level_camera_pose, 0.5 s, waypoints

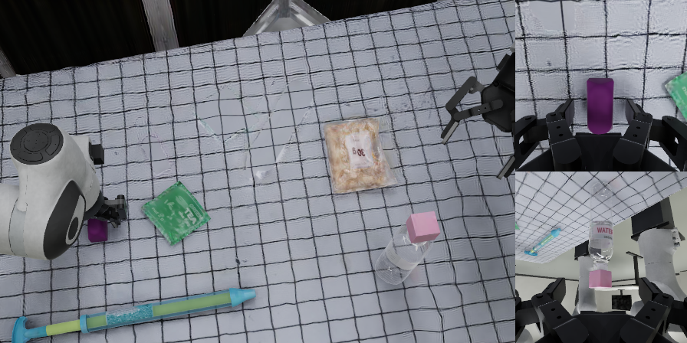R 315 843 377, -51 52 -69, 80 0 -60, 85. L -291 1083 356, 0 100 -1, 99 0 10, 60. Camera 1109, 0 92 39, 100 0 0
R579711344449552431580500440085 L427771339500600499599500510060

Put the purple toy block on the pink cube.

L427771339500600499599500510000
